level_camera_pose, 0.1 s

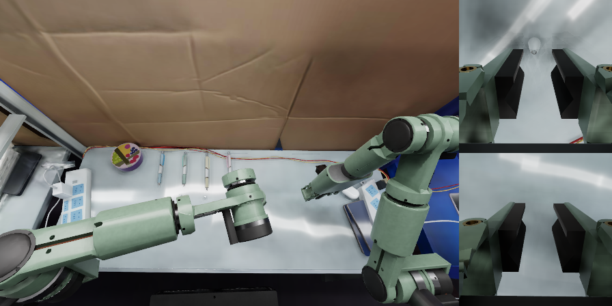R 265 571 162, 0 100 0, 98 0 19, 20. L 91 626 177, 21 96 19, -66 0 75, 21. Camera 654, 2 88 47, 100 -2 0
R566643291500600500598500519020 L523657294521596519434500575021

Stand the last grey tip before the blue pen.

R566643291500600500598500519022 L523657294521596518434501575021
